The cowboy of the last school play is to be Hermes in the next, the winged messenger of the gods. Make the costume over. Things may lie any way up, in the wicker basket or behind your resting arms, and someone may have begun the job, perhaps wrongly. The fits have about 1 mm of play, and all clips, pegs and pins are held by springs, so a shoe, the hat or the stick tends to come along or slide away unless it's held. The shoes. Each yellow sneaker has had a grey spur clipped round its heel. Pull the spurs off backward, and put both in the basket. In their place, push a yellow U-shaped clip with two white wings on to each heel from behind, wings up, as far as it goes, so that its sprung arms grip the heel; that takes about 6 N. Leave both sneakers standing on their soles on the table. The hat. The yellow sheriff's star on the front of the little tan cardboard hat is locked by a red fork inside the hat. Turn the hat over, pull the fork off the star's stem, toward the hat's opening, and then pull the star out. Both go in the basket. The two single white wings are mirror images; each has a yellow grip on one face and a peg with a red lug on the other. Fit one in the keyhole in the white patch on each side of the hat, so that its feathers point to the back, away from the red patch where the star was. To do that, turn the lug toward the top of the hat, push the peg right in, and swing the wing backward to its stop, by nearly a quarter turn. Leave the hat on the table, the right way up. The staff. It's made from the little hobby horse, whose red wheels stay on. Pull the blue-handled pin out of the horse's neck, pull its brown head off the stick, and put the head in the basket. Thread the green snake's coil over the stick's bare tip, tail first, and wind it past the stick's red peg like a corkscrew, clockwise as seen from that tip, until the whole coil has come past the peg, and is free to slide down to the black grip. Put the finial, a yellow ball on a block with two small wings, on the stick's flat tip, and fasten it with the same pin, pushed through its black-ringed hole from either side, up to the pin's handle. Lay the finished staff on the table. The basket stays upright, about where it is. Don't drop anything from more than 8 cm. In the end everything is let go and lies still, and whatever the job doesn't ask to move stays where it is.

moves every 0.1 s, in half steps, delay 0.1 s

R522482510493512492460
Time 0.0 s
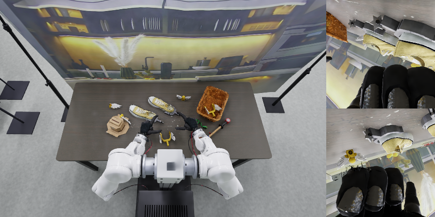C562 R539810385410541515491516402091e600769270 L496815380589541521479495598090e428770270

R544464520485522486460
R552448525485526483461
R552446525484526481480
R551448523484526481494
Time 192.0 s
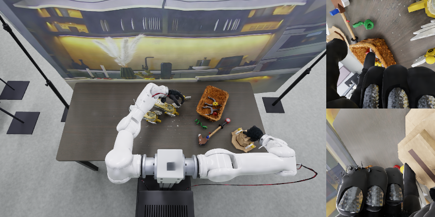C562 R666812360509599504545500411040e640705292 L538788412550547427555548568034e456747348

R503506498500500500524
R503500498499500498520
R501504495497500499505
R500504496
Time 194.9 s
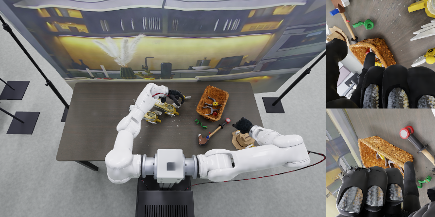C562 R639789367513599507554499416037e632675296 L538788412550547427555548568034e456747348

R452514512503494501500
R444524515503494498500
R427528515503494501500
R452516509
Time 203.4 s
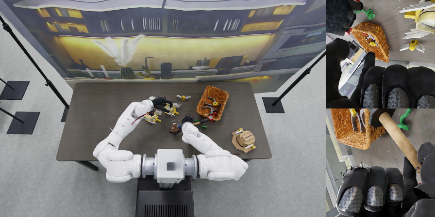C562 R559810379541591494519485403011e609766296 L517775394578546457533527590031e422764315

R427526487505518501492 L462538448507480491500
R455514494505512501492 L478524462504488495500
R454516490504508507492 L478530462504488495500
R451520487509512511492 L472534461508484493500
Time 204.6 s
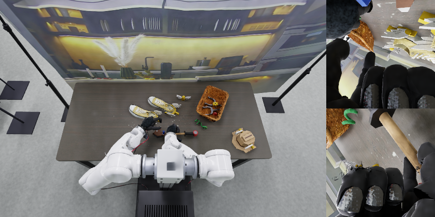C562 R530825368521598497498498400011e585777288 L502796373592538490506511599031e412762276

R488536495502502503492 L483568475502492496500
R493522500 L491548480501494497500
R498510504 L494540485
R500506507 L496536489501496497500
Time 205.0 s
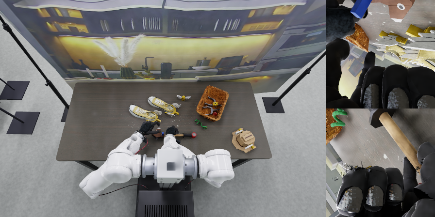C562 R528831367519598498497498400011e584777287 L499806370593537495502508600031e414762272

R499504505 L496536489
R499504505 L498530489
R500502504 L498524492499498498500
R500502504 L499520494
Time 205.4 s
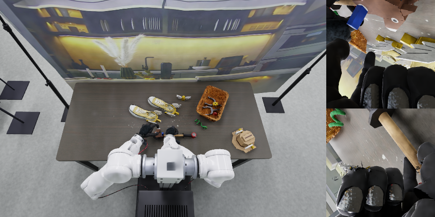C562 R528832367519598498497499400011e584777287 L498812369593536498500508600031e415763271

R500502504 L500518493
R500502504 L500516493502498499500
R500502504 L500514493
R500502504 L500516493
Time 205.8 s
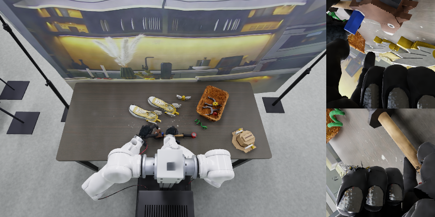C562 R528833367519598498497499400011e584777287 L497815368593535499498507600031e416764271

R500500504 L500510496
R500500504 L502504499
hold
hold
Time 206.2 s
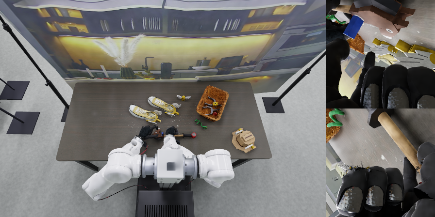C562 R528833367519598498497499400011e584777287 L497816367594535499498507600031e417764270

L503500498
L503500498
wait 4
L518508499496500498500
L531514498495502496500
L531514498495502496500
L523510500
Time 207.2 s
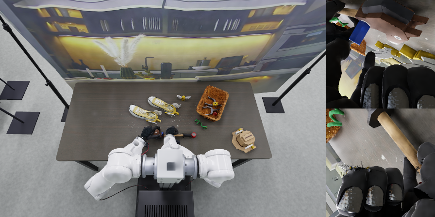C562 R528833367519598498497499400011e583777287 L501818367594533498499509600031e419766271

L521508500
L516508500
L513506502
L513504502
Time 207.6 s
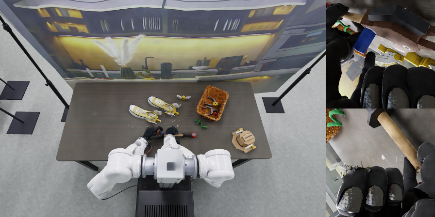C562 R528833367519598498497499400011e583777287 L505820367594533497500510599031e422768272

L513504502
L512506500
L507504500
L503502501500500500489
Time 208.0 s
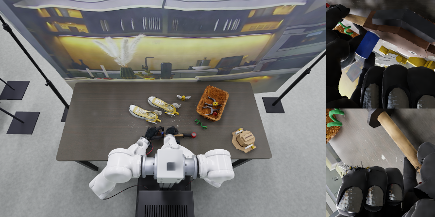C562 R528833367519598498497499400011e583777287 L508820367594533497500510599031e424769272

L499500503500500500489
hold
hold
hold
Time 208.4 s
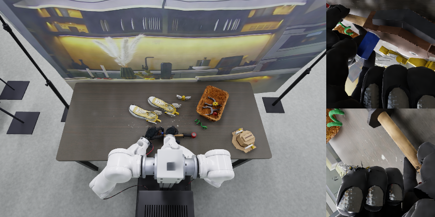C562 R528833367519598498497499400011e583777287 L508820367594533497500510599020e424769273

hold
L500500500500500500481
L500500500500500500481
L500500500500500500490
L500500500500500500491
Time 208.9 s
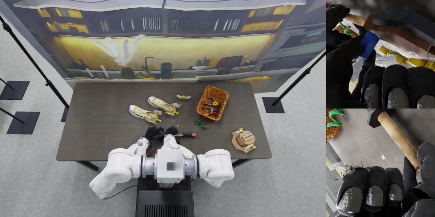C562 R528833367519598498497499400011e583777287 L508820367594533497500510599012e424769272

L500500500500500500491
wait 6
L498482501
L499464503
L500452504
L501452506
L499472503
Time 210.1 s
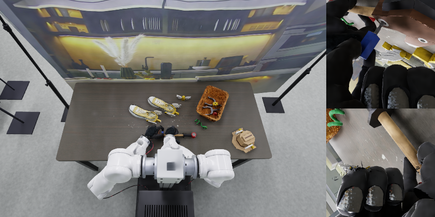C562 R528833367519598499497499400011e583777287 L508814367594533496500510599012e422768272

L497490502
hold
hold
hold
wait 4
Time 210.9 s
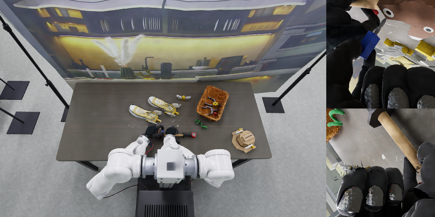C562 R528833367519598499497499400011e583777287 L508812367594533497500510599012e420767271

hold
L478492506499498514491
L456484512498496529491
L445482516501496534491
L443488517500496535491
L440494517498496536491
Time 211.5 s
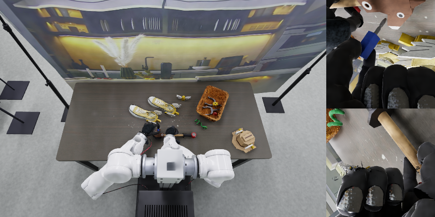C562 R528833367519598499497499400011e583777287 L499810370586551499495511599012e415763272

L440492517500498535491
L441494518501498537491
L441496518501496537491
L443498517500496535491
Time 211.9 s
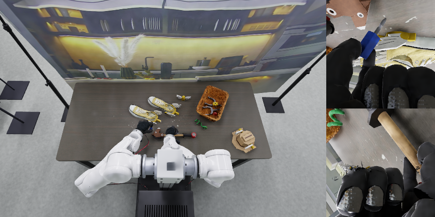C562 R528833367519598499497499400011e583777287 L486811373569572500489511599012e408758275

L441502518499498538491
L441504518499498538491
L445508516498496536491
L445512516498496536491
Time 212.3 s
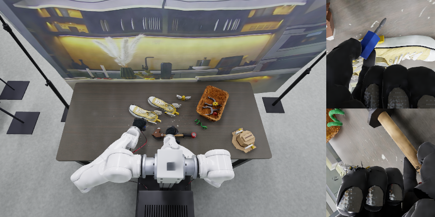C562 R528833367519598499497499400011e583777287 L473812376547588500483509598012e404754280

L446514518498498536491
L443520517499498538491
L441524518499496538491
L442528516498496536491
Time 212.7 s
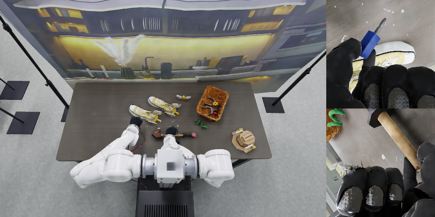C562 R528833367519598499497499400011e583777287 L461815379522598500479505598012e402753285

L443528517498496536491
L444530515498496536491
L445532516498496536491
L445534516496496537491
